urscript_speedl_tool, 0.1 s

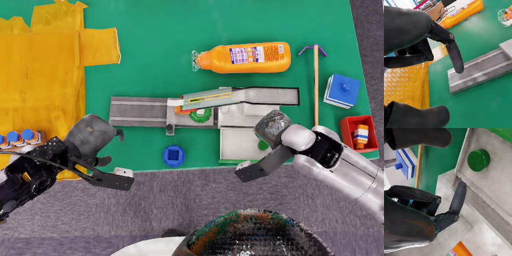R 208 921 187, 19 98 -2, -59 13 80, 46, tips 26 116 128, 35 133 154, 23 95 76, -2 102 77, -25 106 74. L -197 852 162, 16 99 1, -51 9 -86, 45, tips 48 -119 121, 49 -137 149, 20 -97 66, 0 -104 68, -17 -108 66. Camera 985, 0 97 24, 100 0 0

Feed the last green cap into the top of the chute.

speedl(in_tool([0.013, -0.011, 0.012, 0.04, 0.05, 0.00]), a=5) # right
rq_move(126) # right
set_thumb([0.000, 0.000, 0.000]) # right
set_index([0.000, 0.000, 0.000]) # right
set_middle([0.000, 0.000, 0.000]) # right
set_ring([0.000, 0.000, 0.000]) # right
set_little([0.000, 0.000, 0.000]) # right
speedl(in_tool([0.000, 0.000, 0.000, 0.00, 0.00, 0.00]), a=5) # left
rq_move(129) # left
set_thumb([0.000, 0.000, 0.000]) # left
set_index([0.000, 0.000, 0.000]) # left
set_middle([0.000, 0.000, 0.000]) # left
set_ring([0.000, 0.000, 0.000]) # left
set_little([0.000, 0.000, 0.000]) # left
